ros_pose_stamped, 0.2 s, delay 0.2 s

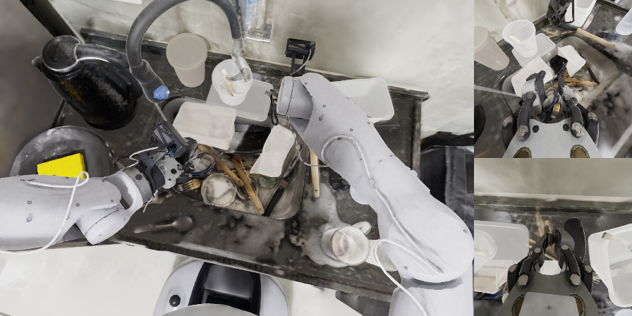R 666 -60 151, 57 1 -82, 3 -100 1, 12. L 410 148 234, 71 -52 -47, -61 -79 -4, 20. Camera 245 19 859, 26 5 -96, 20 -98 0
right_pose: {position: {x: 0.6664, y: -0.0600, z: 0.1510}, orientation: {x: 0.954, y: 0.018, z: 0.300, w: 0.000}}
right_gripper: {position: 0.0117}
left_pose: {position: {x: 0.4103, y: 0.1477, z: 0.2341}, orientation: {x: 0.808, y: -0.285, z: 0.494, w: 0.148}}
left_gripper: {position: 0.0201}

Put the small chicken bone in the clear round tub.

right_pose: {position: {x: 0.6550, y: -0.0484, z: 0.1610}, orientation: {x: 0.942, y: 0.035, z: 0.335, w: -0.008}}
right_gripper: {position: 0.0000}
left_pose: {position: {x: 0.4104, y: 0.1479, z: 0.2339}, orientation: {x: 0.807, y: -0.285, z: 0.495, w: 0.148}}
left_gripper: {position: 0.0205}
